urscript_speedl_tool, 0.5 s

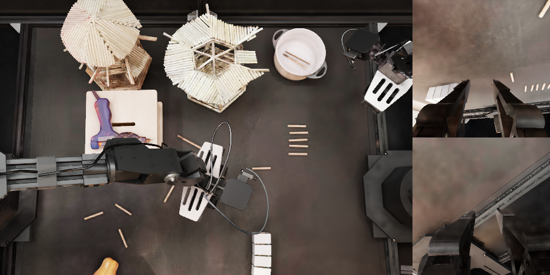R 365 764 220, 2 100 -2, 64 1 77, 25. L 39 806 20, 47 87 -16, 34 -2 94, 32. Camera 871, 1 99 16, 100 -1 0

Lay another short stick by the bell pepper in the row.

speedl(in_tool([0.000, 0.000, 0.000, 0.00, 0.00, 0.00]), a=5) # right
rq_move(142) # right
speedl(in_tool([0.070, -0.080, -0.037, 0.15, 0.06, 0.28]), a=5) # left
rq_move(118) # left
